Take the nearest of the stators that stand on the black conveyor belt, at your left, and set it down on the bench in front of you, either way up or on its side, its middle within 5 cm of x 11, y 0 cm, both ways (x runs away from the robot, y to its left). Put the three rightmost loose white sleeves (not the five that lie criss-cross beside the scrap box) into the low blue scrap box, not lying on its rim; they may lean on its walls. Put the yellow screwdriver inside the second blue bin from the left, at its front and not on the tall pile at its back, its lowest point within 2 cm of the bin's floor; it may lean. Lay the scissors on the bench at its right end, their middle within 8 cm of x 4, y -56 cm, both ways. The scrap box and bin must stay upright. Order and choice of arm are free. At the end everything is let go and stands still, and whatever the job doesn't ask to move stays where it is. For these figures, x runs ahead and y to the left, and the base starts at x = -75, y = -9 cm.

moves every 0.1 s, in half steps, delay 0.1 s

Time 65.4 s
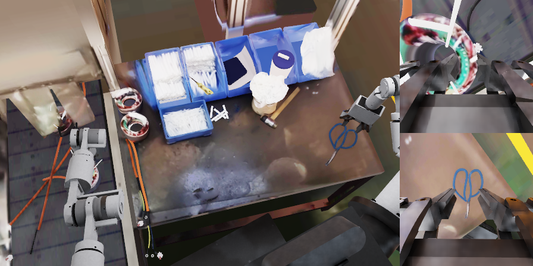C567 R645850405505600508584500447042e663793335 L390874375488599506542500591026e419756303 E500552

L502466496
L504442497
L521438493e497544461
L537444485e500540464
L547452483
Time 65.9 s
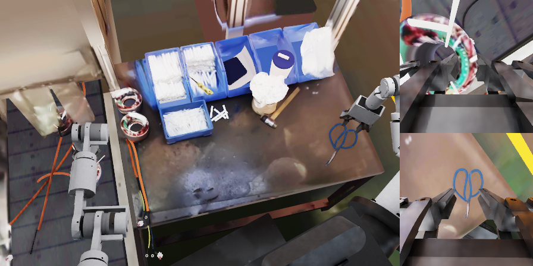C567 R645850406505600508585500447042e663793335 L398862374490599506543499590026e422765297 E500552

L541452485
L532454489
L526456488
L505474491
L482488495501494503490
